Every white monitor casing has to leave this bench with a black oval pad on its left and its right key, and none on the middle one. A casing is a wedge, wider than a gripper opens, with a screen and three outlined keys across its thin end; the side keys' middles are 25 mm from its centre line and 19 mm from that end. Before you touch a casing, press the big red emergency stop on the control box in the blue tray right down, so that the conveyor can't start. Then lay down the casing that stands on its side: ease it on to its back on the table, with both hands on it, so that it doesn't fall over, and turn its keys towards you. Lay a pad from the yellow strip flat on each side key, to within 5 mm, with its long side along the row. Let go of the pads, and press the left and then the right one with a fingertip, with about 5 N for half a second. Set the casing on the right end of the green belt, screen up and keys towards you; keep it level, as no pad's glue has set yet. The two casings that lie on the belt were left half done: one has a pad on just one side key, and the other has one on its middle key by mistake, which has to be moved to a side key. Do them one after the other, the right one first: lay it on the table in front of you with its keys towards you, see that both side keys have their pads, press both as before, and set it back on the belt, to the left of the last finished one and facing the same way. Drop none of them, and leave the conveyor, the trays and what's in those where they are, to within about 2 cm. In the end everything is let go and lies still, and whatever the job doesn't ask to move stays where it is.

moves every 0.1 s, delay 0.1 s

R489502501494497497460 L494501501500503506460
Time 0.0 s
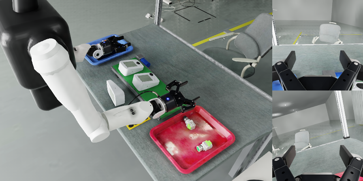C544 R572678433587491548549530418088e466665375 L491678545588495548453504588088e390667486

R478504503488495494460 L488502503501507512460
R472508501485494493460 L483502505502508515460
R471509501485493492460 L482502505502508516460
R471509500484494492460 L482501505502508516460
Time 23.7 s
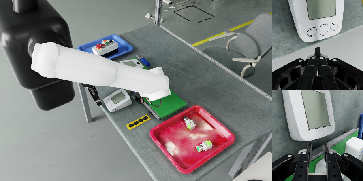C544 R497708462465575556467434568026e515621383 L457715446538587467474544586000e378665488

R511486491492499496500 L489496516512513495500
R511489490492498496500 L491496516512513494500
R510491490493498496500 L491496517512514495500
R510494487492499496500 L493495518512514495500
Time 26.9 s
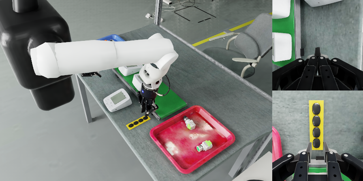C544 R515712427488599492447501585027e517601394 L454702485563578499569446548000e376638527

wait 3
R501507500
R501512500
R498514498
R498510498
R498508498
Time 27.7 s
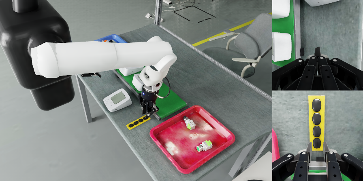C544 R515716428489599493447500585027e516604395 L454702485563578499569446548000e376638527

R499508499
R498508499
R498506499e498502506
R499505499e498501506
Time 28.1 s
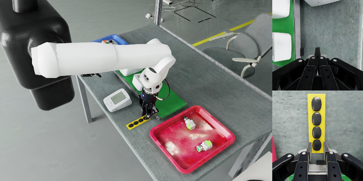C544 R515719427489599492447500585027e516606396 L454702485563578499569446548000e376638527

R500503500
R500502500
R499503499
R499504499
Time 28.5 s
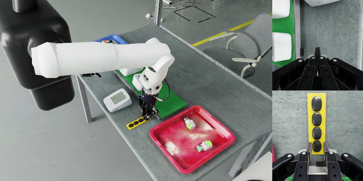C544 R515720428489599492447501585027e515607397 L454702485563578499569446548000e376638527

R499504499
R499503499
R499503499
R499503499
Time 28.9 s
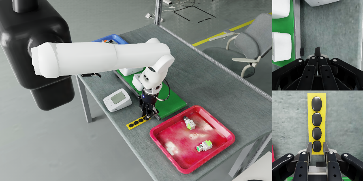C544 R515720428488599492447501585027e515607397 L454702485563578499569446548000e376638527

R499503499
R499503499
R499503499
R499503499
R499503499
R499503499
R499503499
R499503499
R499503499
R499501498
R498498497
R498498497
R499499497
R501500498500500500484
R501500498500500500484
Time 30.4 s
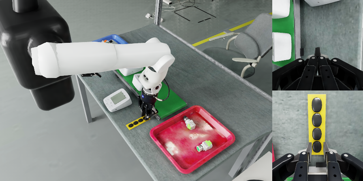C544 R515719427489599492447500585024e515606397 L454702485563578499569446548000e376638527

R500500499500500500490
hold
hold
hold
R500500500500500500507
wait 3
R500490501501507500500
R500480501502514500500
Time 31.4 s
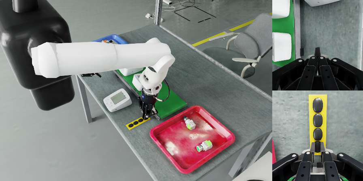C544 R515719427488599493448500586015e516605396 L454702485563578499569446548000e376638527

R501475501503518499500
R499476502504519499500
R492483504504518499500
R486488505503518499500e502488495
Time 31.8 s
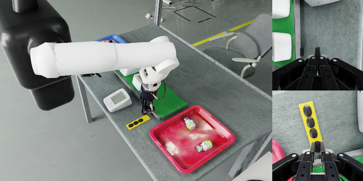C544 R514710427489599500472497596015e519600389 L454702485563578499569446548000e376638527

R479494506503518500500e500492502
R478496509503517499500
R474498509503517500500
R473500507503518500500
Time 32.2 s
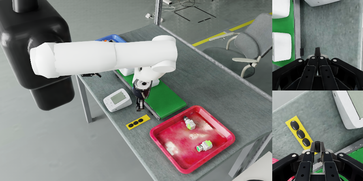C544 R507707430492599508499492600015e519598387 L454702485563578499569446548000e376638527

R473500506503518500500e499507500
R473500506503517501500e499508501
R473500507503516500500
R471500508503518501500
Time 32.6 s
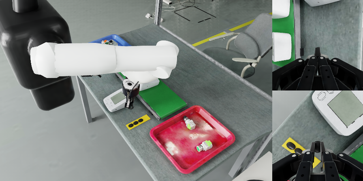C544 R497706432496599515526487596015e519602386 L454702485563578499569446548000e376638527

R471500507503518501500
R471500507503517501500
R470501507502517501500
R470501507503517501500
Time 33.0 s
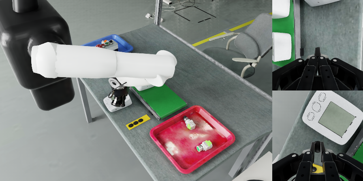C544 R487706435502598520551482584015e518609385 L454702485563578499569446548000e376638527

R469501508503517501500
R471501506502516501500
R479501504502509502500
R483503503502509502500
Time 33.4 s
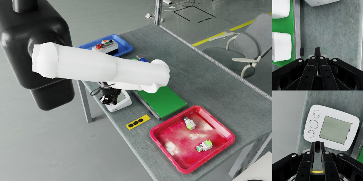C544 R478705437508597523570478568015e514619388 L454702485563578499569446548000e376638527

R486503505502512500500
R482504505501510501500
R488506503501507501500
R495507502501506500500e493515497
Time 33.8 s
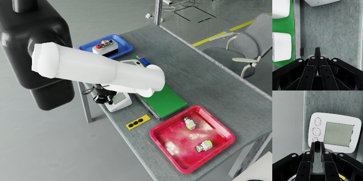C544 R473707438511597524579477556015e511625390 L454702485563578499569446548000e376638527

R499508501501506500500e494513495
R499509501501506501500
R500508501501506500500
R499507502501506500500
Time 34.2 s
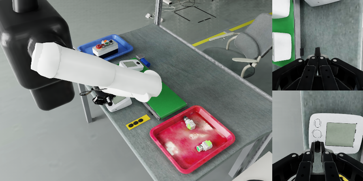C544 R473709439514596524584476549015e509629389 L454702485563578499569446548000e376638527

R498504501
R498502501
hold
hold
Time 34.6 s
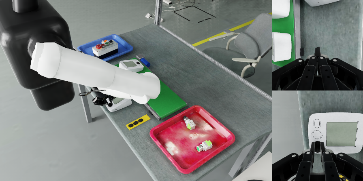C544 R473711439514596524586476546015e508631388 L454702485563578499569446548000e376638527

R501503501
R502506502
R501505501
R500504500
R499504500
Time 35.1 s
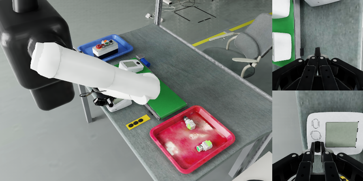C544 R473712439515596524586475545015e508632388 L454702485563578499569446548000e376638527

R499503500
R498502500
hold
hold
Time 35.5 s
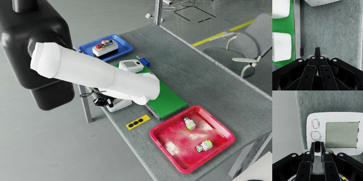C544 R473713439515596524586475545015e508632388 L454702485563578499569446548000e376638527

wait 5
R500500500500500500516
R500500500500500500516
R500500500500500500511
hold
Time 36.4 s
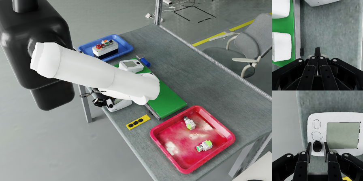C544 R473713439514596524586476545029e507632389 L454702485563578499569446548000e376638527

hold
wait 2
R500495498499492500500
R501489497498485500500
R510489496497483500505
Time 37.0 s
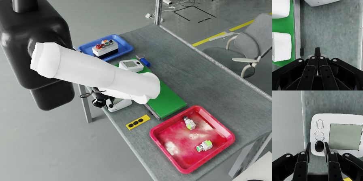C544 R472712439512596524582477553030e509630389 L454702485563578499569446548000e376638527

R515493494497483500505
R520496493498483500500
R521497493498483500500
R523497493497483499500
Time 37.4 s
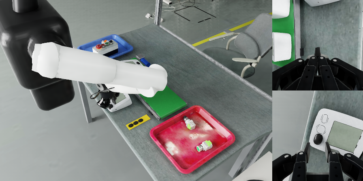C544 R476710437503598522565482574034e513621388 L454702485563578499569446548000e376638527

R522498493497483499500
R523498493498483499500
R523498493498483499500
R523498493498483499500
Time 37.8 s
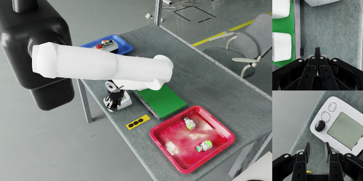C544 R483710434496598517542486590034e517612387 L454702485563578499569446548000e376638527

R522498493498482499500
R522498493497482499500
R522498493497483499500e502487500
R521499494498483499500e502487503
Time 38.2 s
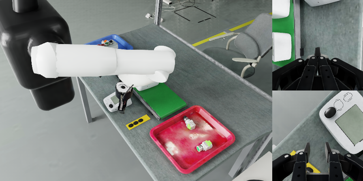C544 R490710431492599511516490598034e518606388 L454702485563578499569446548000e376638527

R521499493498483500500
R521498493497482499500
R520498494497482499500
R519499494497482500500
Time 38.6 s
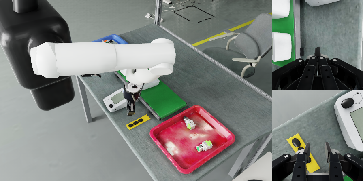C544 R497711428489599505489494599034e518601390 L454702485563578499569446548000e376638527

R519499494498482500500e496484519
R512499497499490499500e496487517
R512497500499491498500
R511498497499489500500
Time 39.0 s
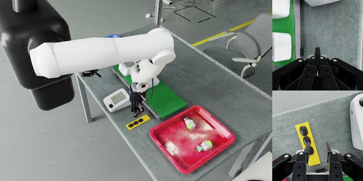C544 R503711425488599499469497595034e517596395 L454702485563578499569446548000e376638527

R511499497499489500500
R507499499499493500500
R506499500499495500500
R507499499500494500500
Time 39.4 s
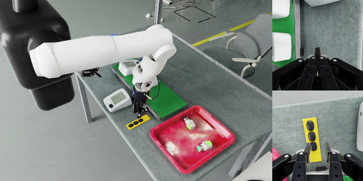C544 R506711424488599495457499590034e517595398 L454702485563578499569446548000e376638527

R508499498500493499500
R508499498499493499500
R507499499499493500500
R504500500500496500500
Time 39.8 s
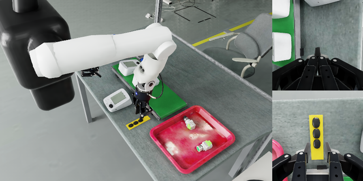C544 R508711423488599492448501586034e516594399 L454702485563578499569446548000e376638527

R502500501e501501496
hold
hold
hold
